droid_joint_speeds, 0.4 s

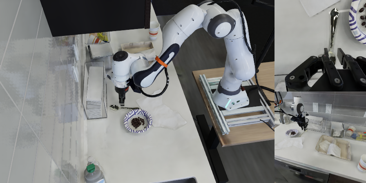R joints -11 24 15 -108 -9 134 15, 637 38 230, 2 0 -100, 12 99 0, 27. Camera 651 839 1284, -8 -63 -77, -99 12 0

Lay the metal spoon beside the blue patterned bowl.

[0.00, 0.02, 0.00, 0.00, 0.01, 0.01, 0.00, 0.68]
